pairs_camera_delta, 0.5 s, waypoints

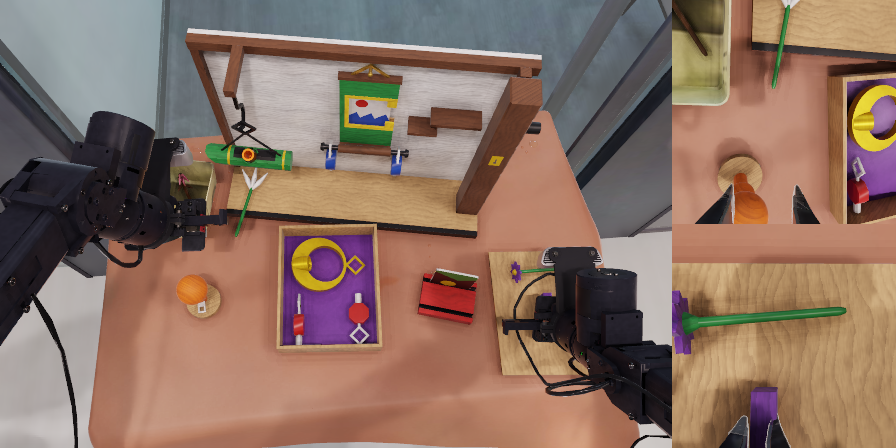R 304 120 789, 3 -13 99, 100 -1 -3, 12. L -186 13 711, 22 15 96, 97 -4 -22, 27. Camera 813, -1 -37 -93

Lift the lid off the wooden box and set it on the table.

R: position x=-3 y=+3 z=+3 rotation rx=-0.4 ry=-1.2 rz=-0.5 grip=-12 | L: position x=+0 y=+0 z=+0 rotation rx=+0.0 ry=+0.0 rz=+0.0 grip=+1
